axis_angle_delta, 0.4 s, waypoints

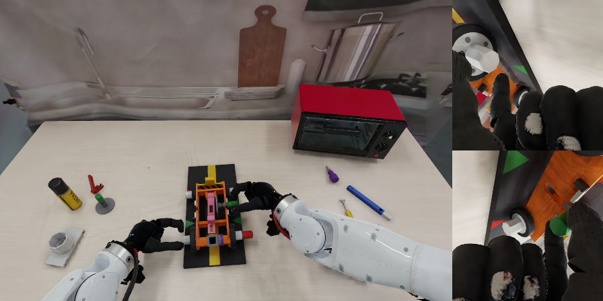R 459 -21 87, -15 96 -25, -96 -9 26, 13, tips 2 -142 189, 6 -165 183, -4 -127 90, 6 -125 86, 10 -127 69. L 371 124 54, -2 -87 -48, 96 12 -25, 32, tips -28 137 190, -23 173 183, -11 134 94, -1 132 79, 10 126 67. Camera 93 -15 699, 68 1 -73, 0 -100 -2

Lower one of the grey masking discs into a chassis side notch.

right position: 0.1 0.1 -0.5; rotation: -0.12 0.04 -0.99 0.4; gripper: 0.0; thumb: 0.0 0.0 0.0; index: 0.0 0.0 0.0; middle: 0.0 0.0 0.0; little: 0.0 0.0 0.0
left position: 0.0 0.0 0.0; gripper: 3.4; thumb: 0.0 0.0 0.0; index: 0.0 0.0 0.0; middle: 0.0 0.0 0.0
